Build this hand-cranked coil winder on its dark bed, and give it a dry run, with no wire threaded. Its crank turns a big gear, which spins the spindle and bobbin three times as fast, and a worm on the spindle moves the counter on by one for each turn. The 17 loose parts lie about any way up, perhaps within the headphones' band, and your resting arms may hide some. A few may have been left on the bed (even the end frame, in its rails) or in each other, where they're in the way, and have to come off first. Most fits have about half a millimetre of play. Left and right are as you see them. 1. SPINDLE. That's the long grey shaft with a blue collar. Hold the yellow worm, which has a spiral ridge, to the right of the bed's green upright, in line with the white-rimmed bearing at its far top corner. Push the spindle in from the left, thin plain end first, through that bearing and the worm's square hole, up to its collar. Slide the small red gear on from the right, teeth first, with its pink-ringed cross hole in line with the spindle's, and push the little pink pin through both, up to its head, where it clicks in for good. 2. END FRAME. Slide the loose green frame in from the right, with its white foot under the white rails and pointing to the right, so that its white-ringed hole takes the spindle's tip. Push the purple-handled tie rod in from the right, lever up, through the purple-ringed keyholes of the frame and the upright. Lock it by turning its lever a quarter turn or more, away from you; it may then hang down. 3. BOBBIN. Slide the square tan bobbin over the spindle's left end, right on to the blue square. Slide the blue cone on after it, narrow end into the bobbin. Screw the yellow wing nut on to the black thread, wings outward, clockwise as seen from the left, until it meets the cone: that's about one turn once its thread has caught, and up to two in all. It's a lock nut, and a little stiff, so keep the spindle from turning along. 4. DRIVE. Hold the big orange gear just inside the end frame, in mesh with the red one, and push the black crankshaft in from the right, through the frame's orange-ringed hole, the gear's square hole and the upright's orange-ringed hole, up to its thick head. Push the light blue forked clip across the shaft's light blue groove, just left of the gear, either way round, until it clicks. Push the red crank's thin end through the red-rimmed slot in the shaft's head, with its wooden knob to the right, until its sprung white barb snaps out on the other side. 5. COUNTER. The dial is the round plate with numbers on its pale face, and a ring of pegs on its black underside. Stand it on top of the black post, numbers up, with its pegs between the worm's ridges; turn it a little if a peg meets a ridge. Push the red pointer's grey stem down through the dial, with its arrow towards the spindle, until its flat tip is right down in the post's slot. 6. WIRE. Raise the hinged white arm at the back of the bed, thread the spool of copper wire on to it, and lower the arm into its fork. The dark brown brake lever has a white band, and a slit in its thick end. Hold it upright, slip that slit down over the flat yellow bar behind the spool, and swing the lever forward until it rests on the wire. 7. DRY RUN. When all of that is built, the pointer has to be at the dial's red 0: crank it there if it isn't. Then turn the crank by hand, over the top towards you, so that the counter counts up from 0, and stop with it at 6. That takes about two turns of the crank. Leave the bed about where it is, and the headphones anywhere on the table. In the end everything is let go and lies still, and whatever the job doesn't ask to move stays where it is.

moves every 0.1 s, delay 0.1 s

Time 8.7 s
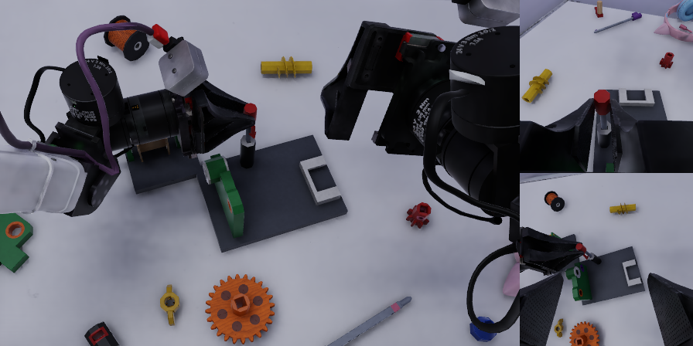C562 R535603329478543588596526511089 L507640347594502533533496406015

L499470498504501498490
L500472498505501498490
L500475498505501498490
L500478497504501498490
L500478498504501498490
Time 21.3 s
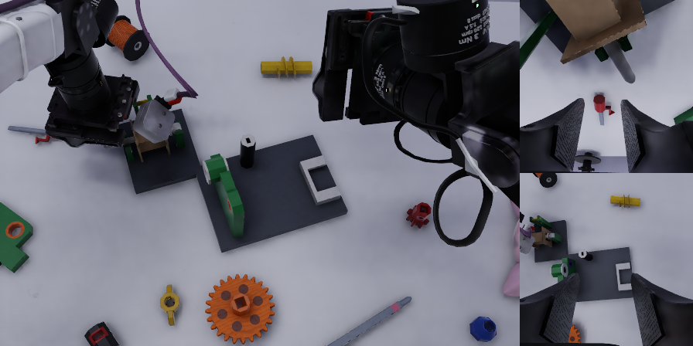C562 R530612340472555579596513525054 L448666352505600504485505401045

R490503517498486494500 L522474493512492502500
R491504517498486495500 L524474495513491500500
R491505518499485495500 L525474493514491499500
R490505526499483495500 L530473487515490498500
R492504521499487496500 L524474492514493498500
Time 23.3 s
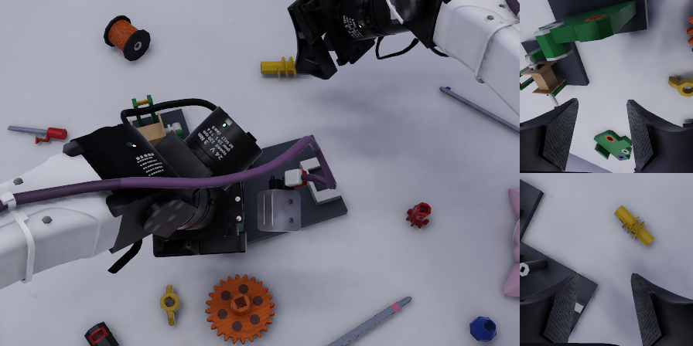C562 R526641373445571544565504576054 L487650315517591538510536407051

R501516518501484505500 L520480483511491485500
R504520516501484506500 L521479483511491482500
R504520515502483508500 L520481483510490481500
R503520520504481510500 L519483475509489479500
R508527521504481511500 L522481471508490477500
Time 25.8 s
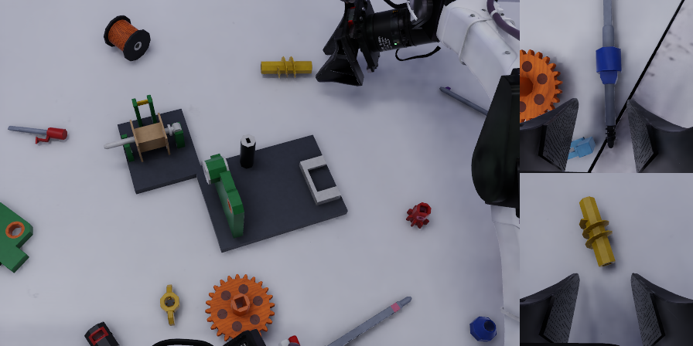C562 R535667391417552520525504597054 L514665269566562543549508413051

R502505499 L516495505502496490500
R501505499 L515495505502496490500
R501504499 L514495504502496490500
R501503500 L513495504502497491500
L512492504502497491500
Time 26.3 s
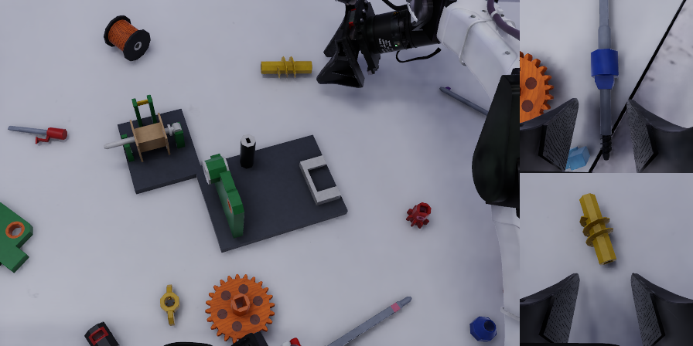C562 R536668390417552519526505597054 L516669269567561543549506413051

L512489504502497491500
L511487504502497492500
L510488504502497492500
L509489504502497493500
L509489504502497493500
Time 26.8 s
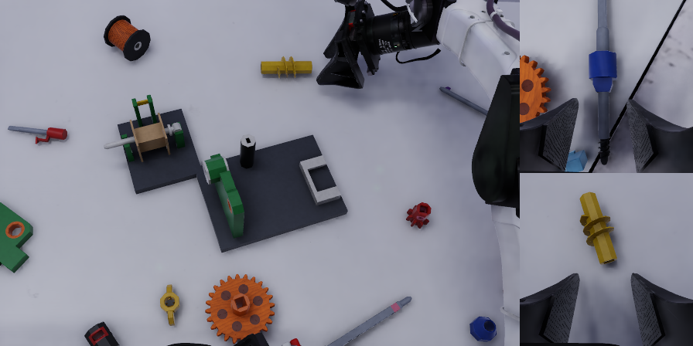C562 R536669390417552519526506596054 L517669269568559543550505413051

L508490504502497494500
L506492503501497495500
L503495503501498497500
L502497502
hold
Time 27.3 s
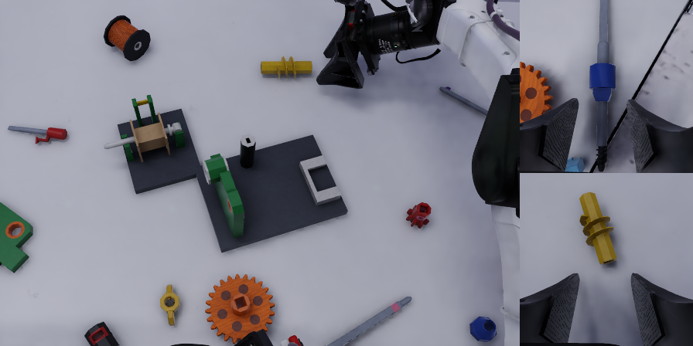C562 R536669390417552519526505596054 L519667270570555545552504415051

hold
hold
hold
R493504502500501500494
R487507503500501500494
R485508503500500500495
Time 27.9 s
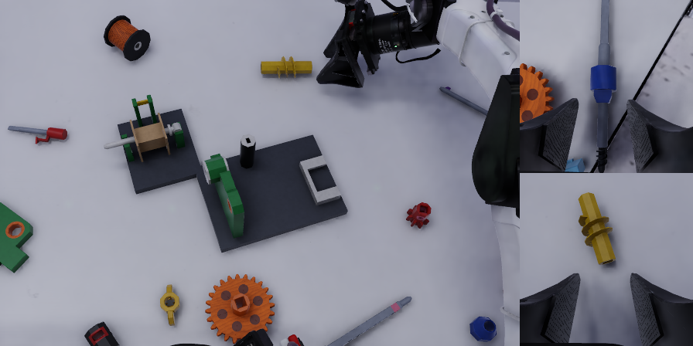C562 R536669391417552520526505596050 L519666270570554546552504415051

R483510501
R481509500
R479504501
R480500501
R481498502
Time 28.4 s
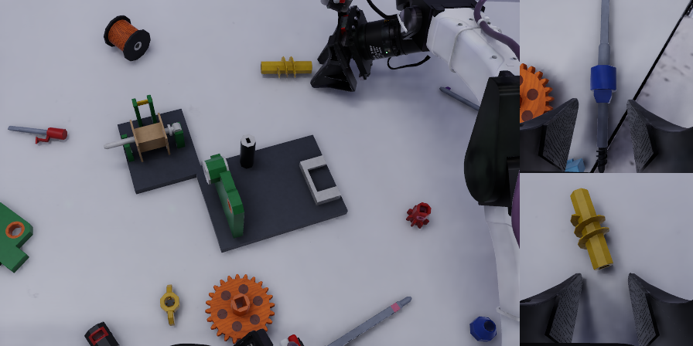C562 R534673392417552520527506596048 L519666270570554546552504415051

R482499503
R482500503
R482501502
R484501501
R486500500
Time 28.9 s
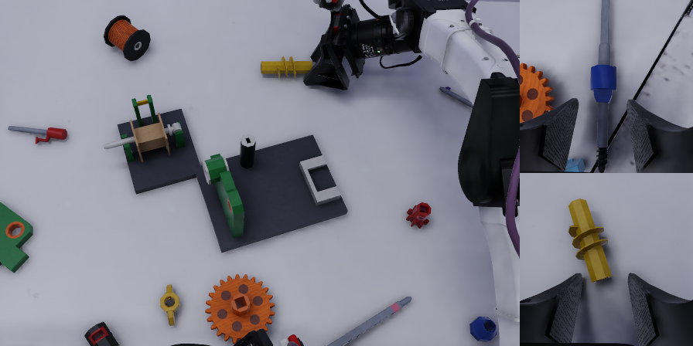C562 R531674393417551521527505596048 L519666270570554546552504415051

R488500499
R489500498
R489500498
R489500498
R490500498
R493500497
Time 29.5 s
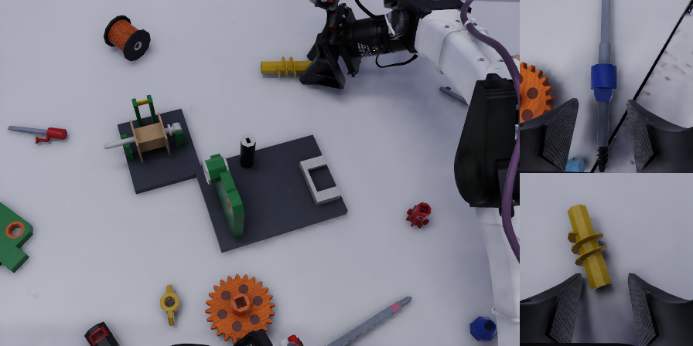C562 R529674393417552521527504596048 L519667270570555546552504415051

R497501498
hold
hold
hold
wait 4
R500500499499500500460
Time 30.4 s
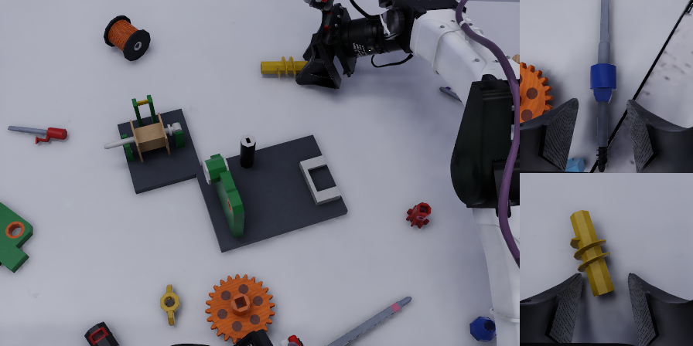C562 R528674393417552521526504596048 L519667270570555546552504415051

R500500499499500500460
R500500499499500500465
R500500500500500500481
R500500500500500500481
R500500500500500500481
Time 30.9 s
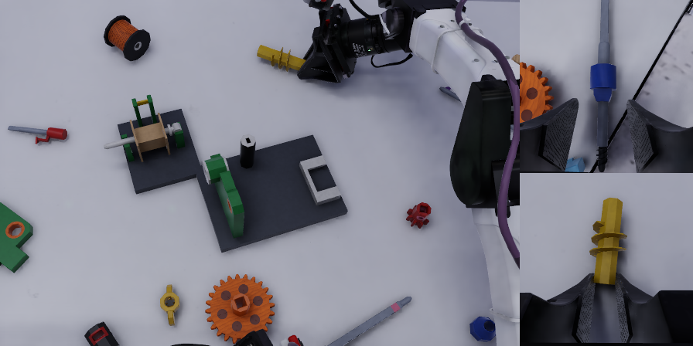C562 R528674393417552520526505596020 L519667270570555546552504415051

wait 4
R500500500500500500515
R500500500500500500515
R500500500500500500514
hold
hold
hold
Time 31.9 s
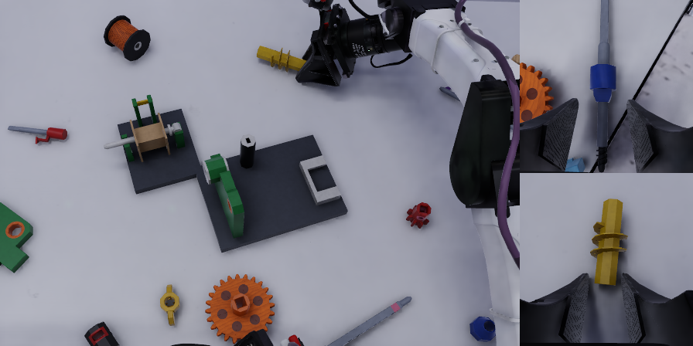C562 R527674393417552520526506596033 L519667270570555546552504415051

hold
R498500502502504500500
R495499503503507500500
R496500503503507500500
R494499503503508499500
R491499504504509499500
R493499502503508499500
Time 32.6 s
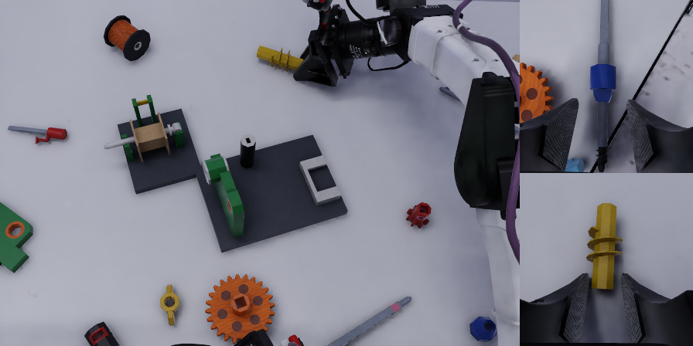C562 R527674394417550526531503595033 L519667270570555546552504415051

R495499501502506498500
R497499500501503499500
R499499498
R500499497
R500499497
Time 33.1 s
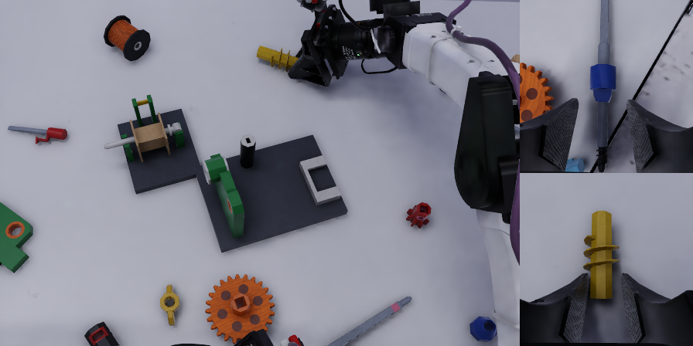C562 R525674395419550531536501593033 L519667270570555546552504415051

R500499497
R500499497
R500499497
R500499497
R500499497
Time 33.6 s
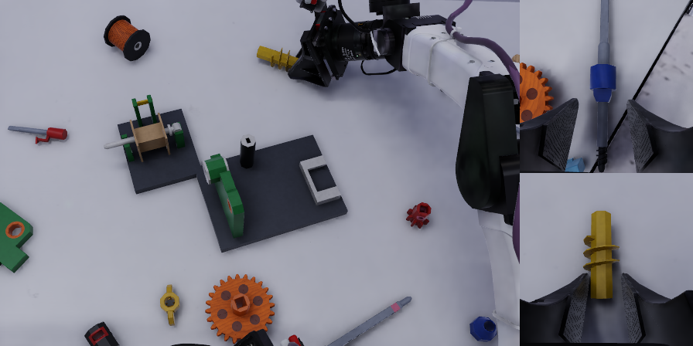C562 R525674395420550532537500593033 L519667270570555546552504415051

R500499497
R500499497
R500499498
R500499498
hold
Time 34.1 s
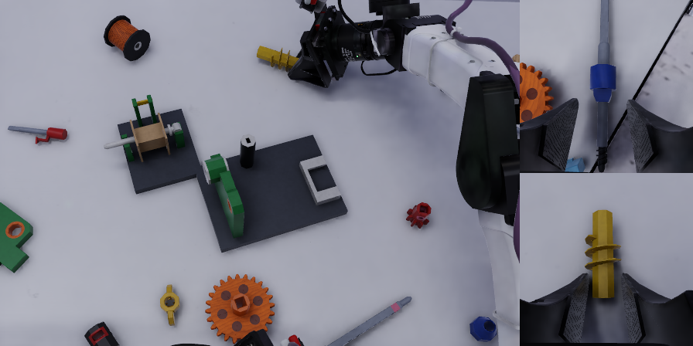C562 R525674394420551532537500593033 L519667270570555546552504415051

hold
hold
R500499499499500500466
R500499500499500500466
R500499500500500500478
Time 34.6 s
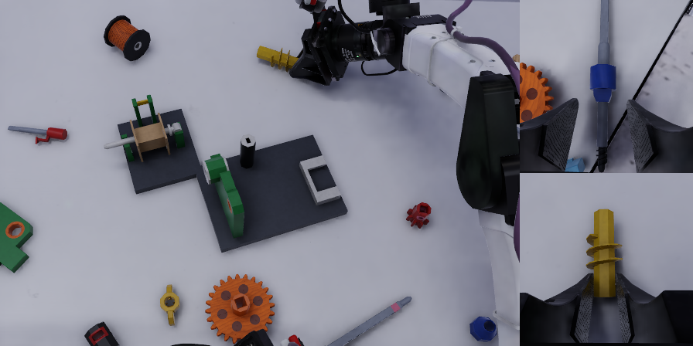C562 R525674394420551531537501593021 L519667270570555546552504415051

R499499501500500500482
R499499501500500500482
R499499501500500500482
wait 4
R500499502
R500499502
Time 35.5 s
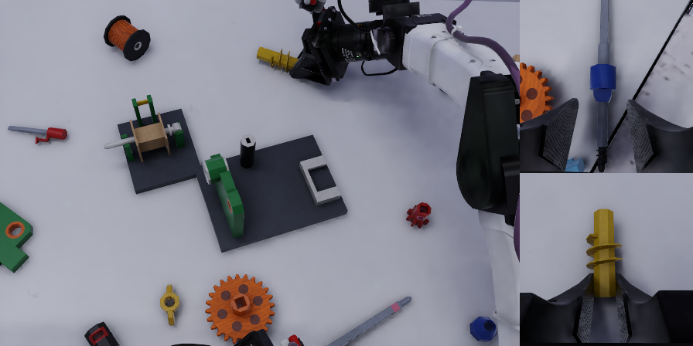C562 R525674394420552531537502593019 L519667270570555546552504415051

R500499502
R500499503
R500499503
R500499503
R500499503
R500499503
R500499503
R500499503
R500499503
R500499503
R500499503
R500499503
R500499502
R500499502
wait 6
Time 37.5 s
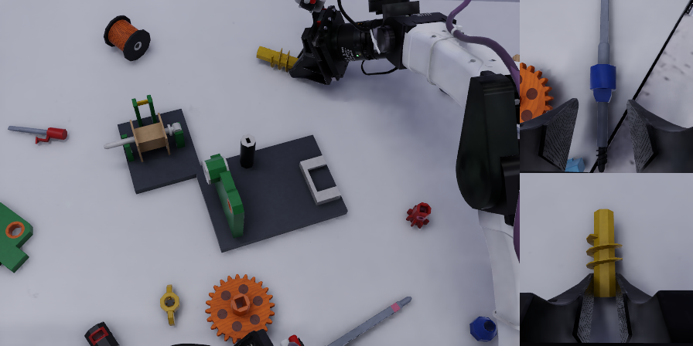C562 R525674394420552531537501593019 L519667270570555546552504415051

hold
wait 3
R500486498 L499502500
R499472497 L499504499500500501500
R496467484499493498490 L499504499
R493462470499488497490 L499503499
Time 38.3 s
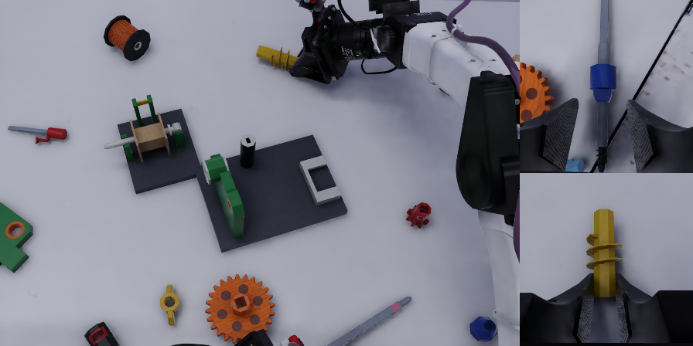C562 R525673394420552531537502593019 L519667270570555546552504415051

R492462464500485496490
R489459454501481497490
R488458448501479499490
R489460446500478500490
R490464442499478501490
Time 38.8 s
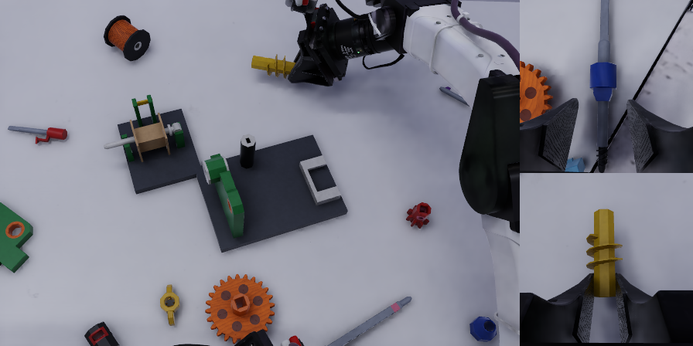C562 R523666385420557519523500597019 L519667270570555546552504415051

R491468438497478501490
R492470435496478501490
R492468434496478503490
R493466433496478504490
R494465432495479505490
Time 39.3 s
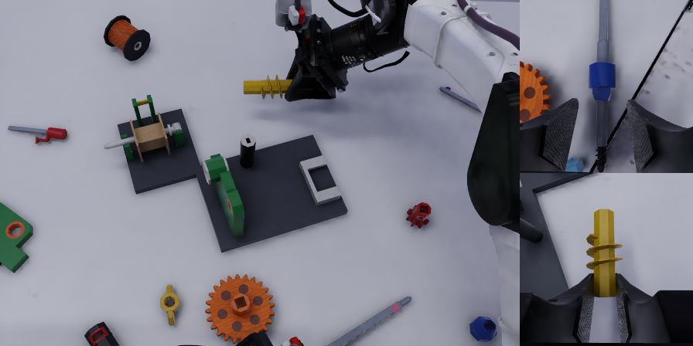C562 R520659369420559500500499600019 L519667269570555545552504415051

R496470446495484505490
R496472445495484506490
R496475445495485507490
R497478450495487507490
R496484454495488507490
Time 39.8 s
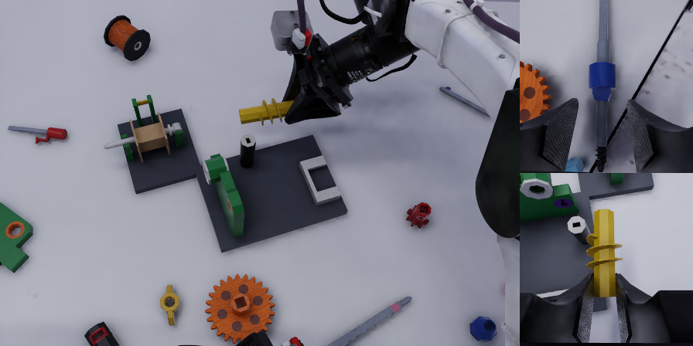C562 R518654355420558485482501598019 L519667269570555545552504415051

R496490460496490507490
R497496462495491507490
R497494468495494506490
R496492475496495506490
R498494478497497504490
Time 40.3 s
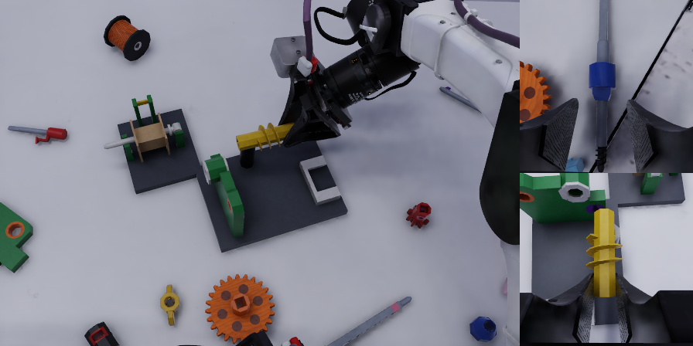C562 R517656347419555477473500596019 L519667269570555545552504415051

R498497479496497503490
R499499479496497502490
R500501480496498501490
R500504480495498501490
R501506479495498500490
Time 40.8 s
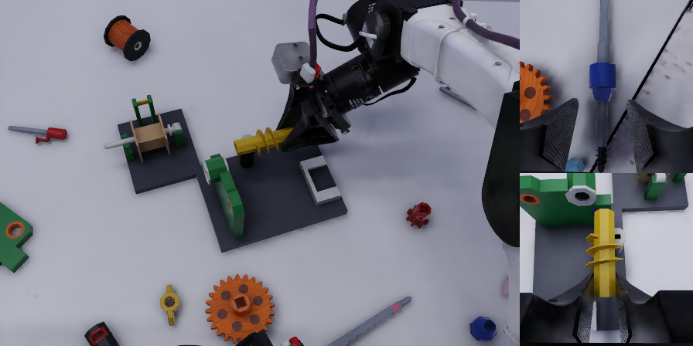C562 R517657346418552476471499596019 L519667270570555546552504415051

R501506480495498500490
R501506480494498499490
R501505480494498499490
R501505480493498499490
R501505480493498499490
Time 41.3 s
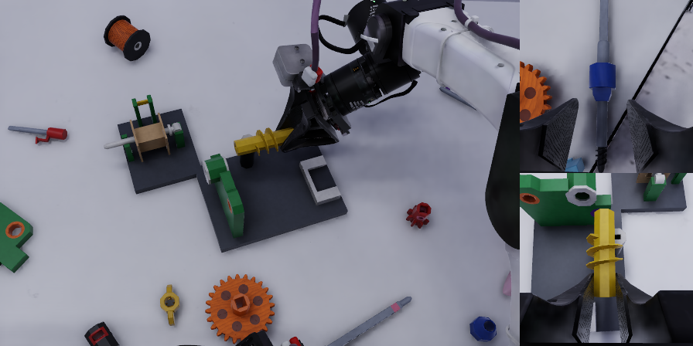C562 R517657346418552477471497596020 L519667270570555546552504415051

R501505480493498499490
R501505480493498499490
R501505481494498499490
R501505481493498499490
R501501487495499499490
R500497492496499499490
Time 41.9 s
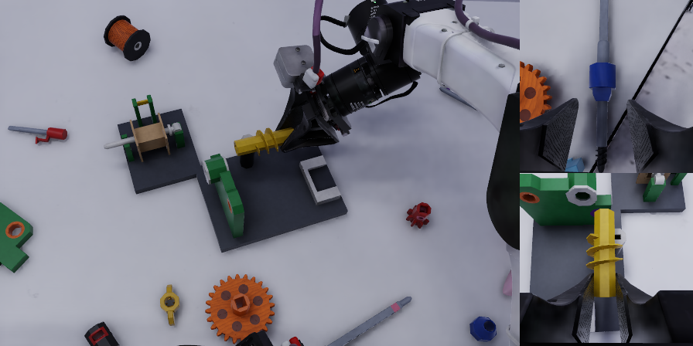C562 R517657346417551477471495596020 L519667270570555546552504415051

R500495493497500499490
R500492494497500499490
R500494490496499499490
R500495486495499499490
R501496484494498499490
R501496483493498498490
R501499483493498498490
R501502484493499498490
R500504487495499499490
R502505489495500499490
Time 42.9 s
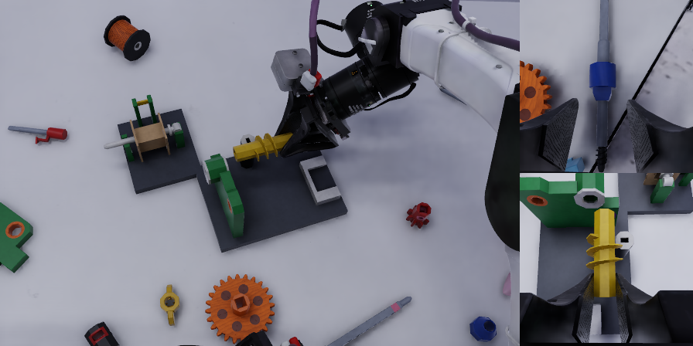C562 R516657344418552475470498595020 L518668270570555546552504415051

R502504489495500500490
R502502490496500500490
R502501492496500500490
R502500493497500500490
R502499493497500500490
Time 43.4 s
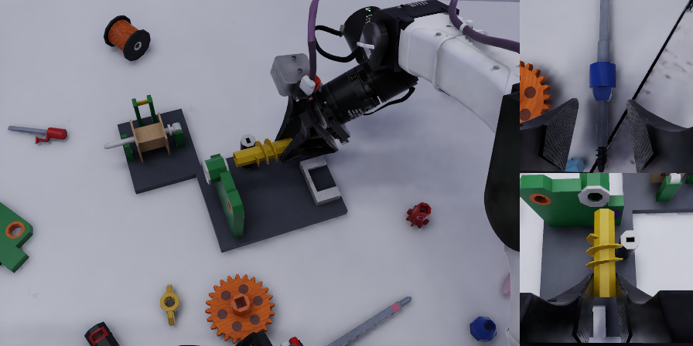C562 R516658343419552474469500595020 L518668270570555546552504415051

R502499493497500500490
R501498495
R500497497
R500496498
R500496498
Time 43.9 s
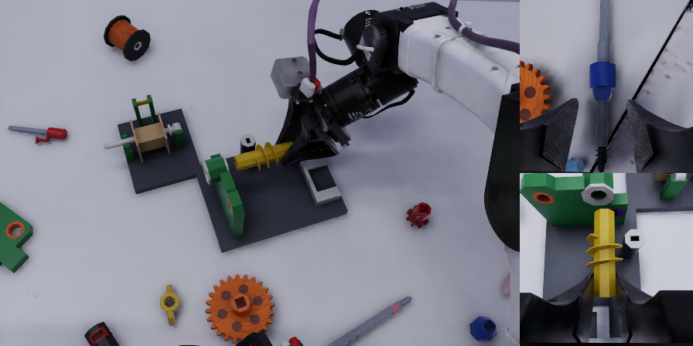C562 R517659342419552473469502595020 L518668270570555546552504415051

R500497499
R500497499
R499497500
R499497500
R499497500
R499497500
R499497500
R499497501
R499497501
R499497501
R500497501
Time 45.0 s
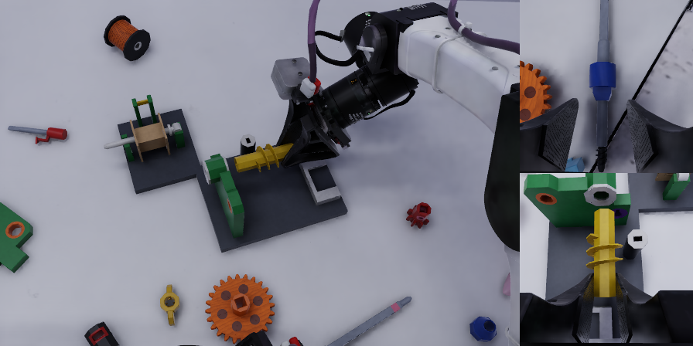C562 R517659341419551472469503595020 L518668270570555546552504415051

R500497501
R500498501
hold
hold
hold
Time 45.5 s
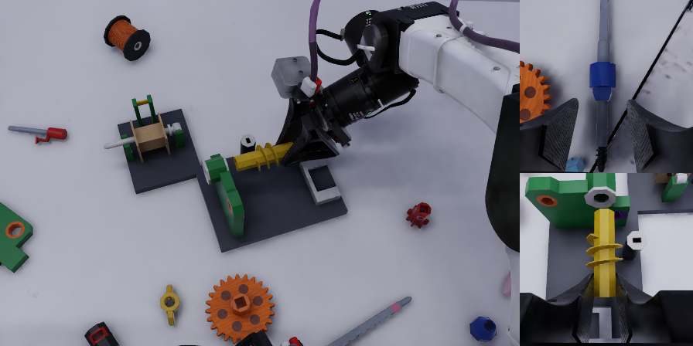C562 R517658341419551473469502595020 L518668270570555546552504415051

hold
R498498499 L500499501
R497497497500498500490 L499498501
R496496497 L499498501
R496497497 L499498501
R496497499 L499498501
R497497500 L499498501
R497497501 L499498501
R497497502
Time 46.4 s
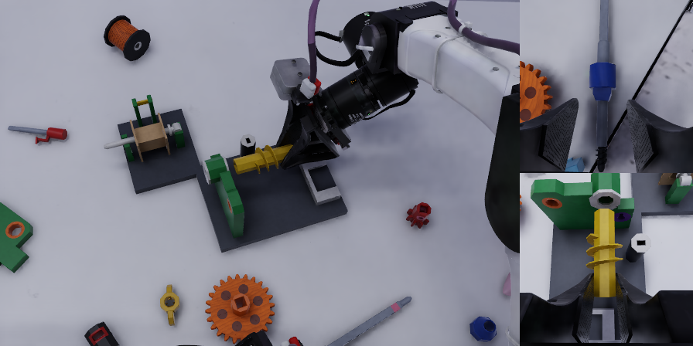C562 R517658340419551471468503595020 L519667270570555546552504415051

R497497502
R497498502 L499502499
L499502499
L499502500
hold
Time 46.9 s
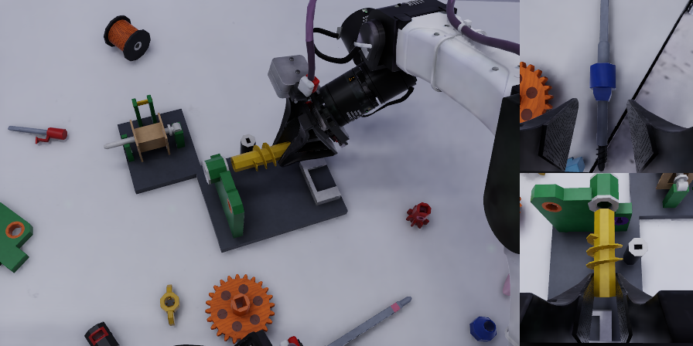C562 R516657340419551471468502595020 L518667270570555546552504415051

hold
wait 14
L505506504500500500494
L510511507501500499494
L511511508
L513509510502500497500
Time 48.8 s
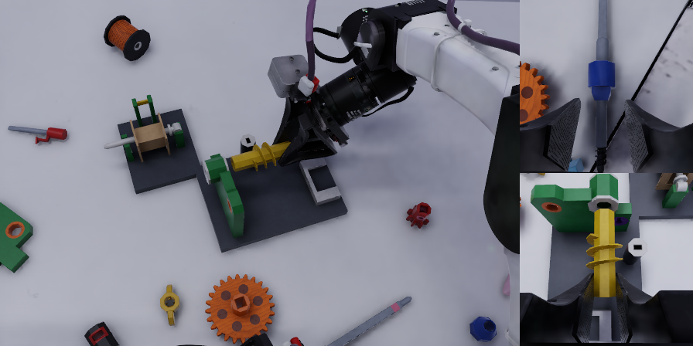C562 R516657340419551471468502595020 L519670270569557545552505415046

L516501510502500495500
L517499510502500494500
L516499510502500495500
L515499509502500496500
L514501509
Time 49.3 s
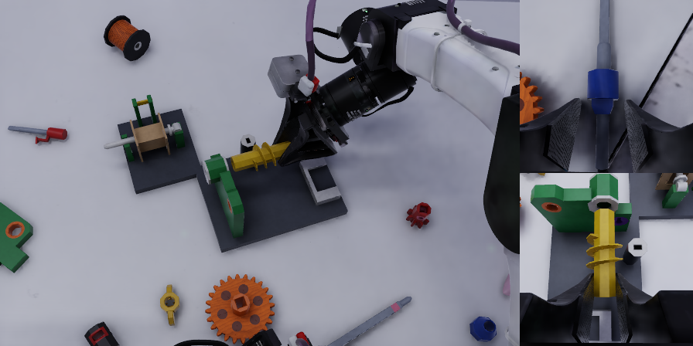C562 R516657340419551471468502595020 L521673272570555546552504415046

L513502508
L511503508
L508503506
L505503505
L503504504
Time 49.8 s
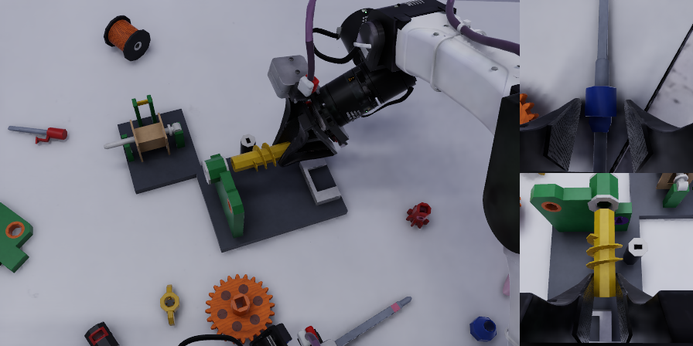C562 R516657340419551471468502595020 L525673273572552546552503415046

L502504503
L502503503
L502503503
L501504503
L500504503
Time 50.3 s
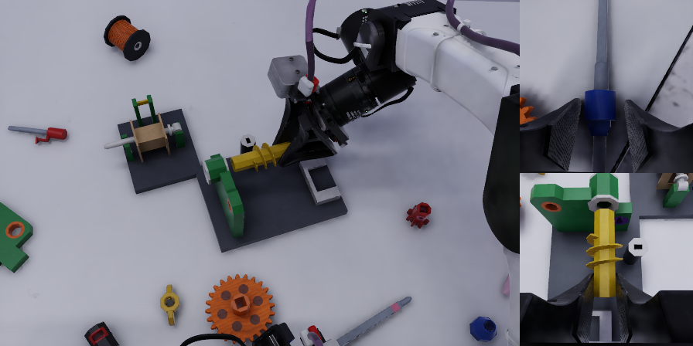C562 R516657340419551471468502595020 L526673274572552546552503415046

L498504501
L497504500
L497503500
L497504500
L497503500500500502460
L497503500500500502460
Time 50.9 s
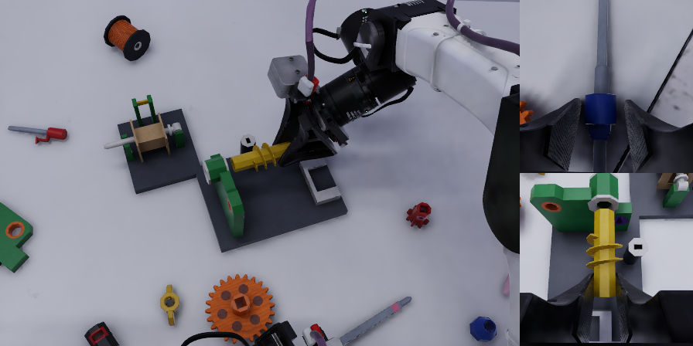C562 R516657340419551471468502595020 L526673274572552546552503415040

L497503501500500502467
L497503501500500502471
L497503501499500501471
L497503500499500501471
L497503500
L497503500
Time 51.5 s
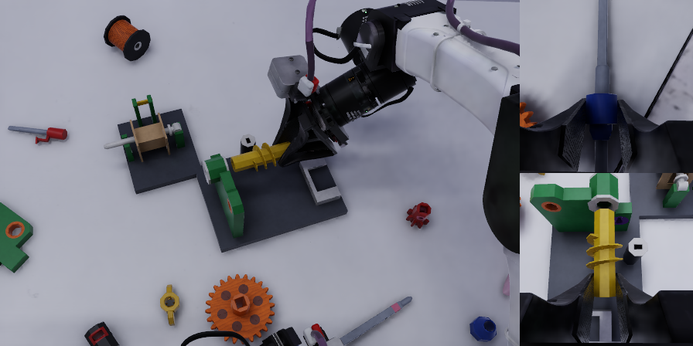C562 R516657340419551471468502595020 L526673274572552546552503414030

L497503500
L497503500
L497503500
L497503499
L497503499
L497503499
L497503499
L497487500
L498472500
L503450500
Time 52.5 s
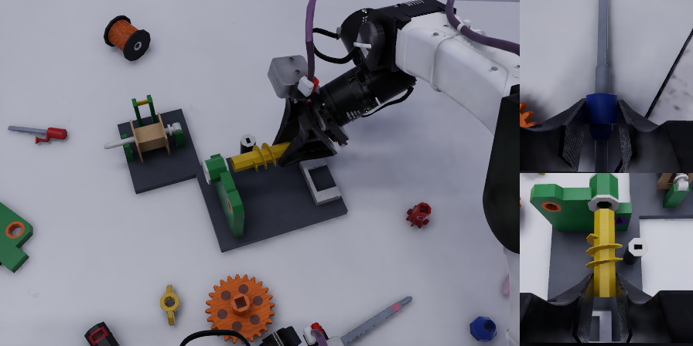C562 R516657340419551471468502595020 L526673275572553545552504414030

L513431500
L521412501501500494490
L523423501502500490490
L518421501502500490490
L503425510502501495490
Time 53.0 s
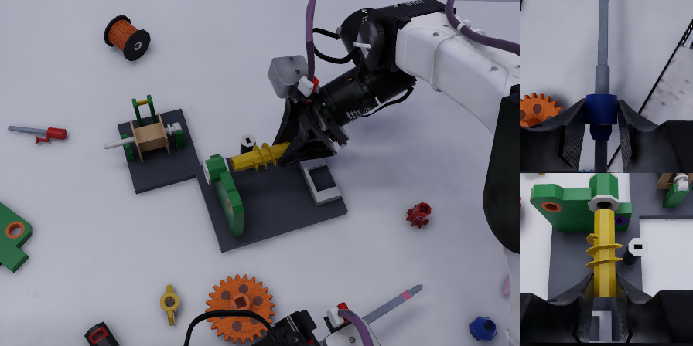C562 R516657340419551471468502595020 L526657275567559545552507415030

L494418520503502499490
L499424519503502494490
L493438522504504496490
L488458521503506500490
L483466527502507504490
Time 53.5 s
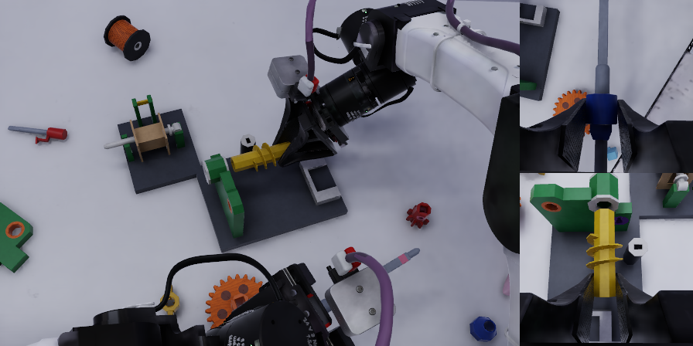C562 R516657340419551471468502595020 L520642282562565545551511415030

L492462523503506498490
L494460522504508496490
L493463521504509495490
L488464527503510497490
L495463525504508494490
